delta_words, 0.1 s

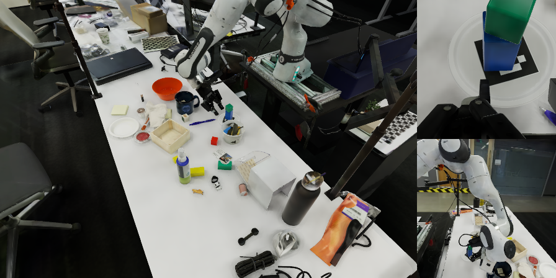R 56 804 965, 59 73 -35, -52 1 -85, 52. Camera 848, 0 73 69, 100 0 0

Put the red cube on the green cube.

R left 27 up 29 near 25 tipaway 2 ccw 4 tipleft 4 close 1
